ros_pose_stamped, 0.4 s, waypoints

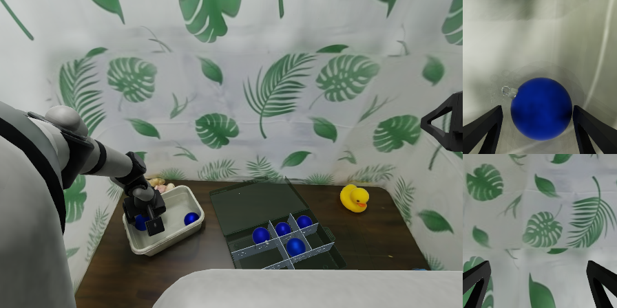R 319 -259 516, 79 -2 -61, 2 100 0, 89. L 431 338 47, -7 25 -97, -53 81 25, 63. Base. Camera 62 60 708, 71 0 -71, 1 -100 0
right_pose: {position: {x: 0.3187, y: -0.2588, z: 0.5159}, orientation: {x: 0.008, y: 0.898, z: -0.007, w: 0.440}}
right_gripper: {position: 0.0891}
left_pose: {position: {x: 0.4310, y: 0.3379, z: 0.0468}, orientation: {x: -0.277, y: 0.952, z: 0.132, w: 0.001}}
left_gripper: {position: 0.0634}
base: {forward: 0.0000, left: 0.0000, turn_left: 0.000}

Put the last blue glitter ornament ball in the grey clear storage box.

right_pose: {position: {x: 0.3187, y: -0.2587, z: 0.5159}, orientation: {x: 0.008, y: 0.898, z: -0.006, w: 0.439}}
left_pose: {position: {x: 0.4306, y: 0.3398, z: 0.0378}, orientation: {x: -0.277, y: 0.952, z: 0.131, w: 0.002}}
left_gripper: {position: 0.0645}
base: {forward: 0.0000, left: 0.0000, turn_left: -0.001}
